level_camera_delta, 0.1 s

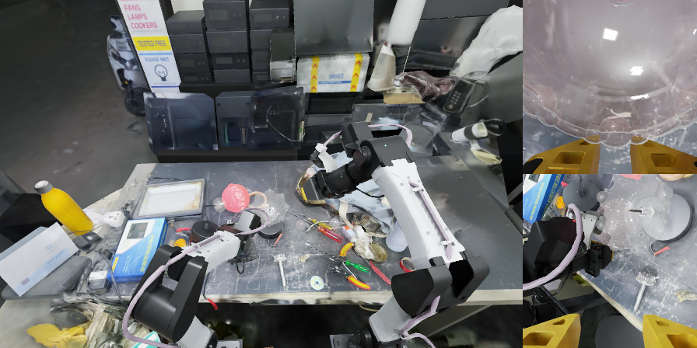R 117 514 424, -63 76 18, 73 50 46, 35. L -90 801 397, -4 95 32, 98 -3 20, 17. Camera 842, -2 71 70, 100 3 0

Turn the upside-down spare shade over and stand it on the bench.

R490493489495503511501 L494469468502498488483
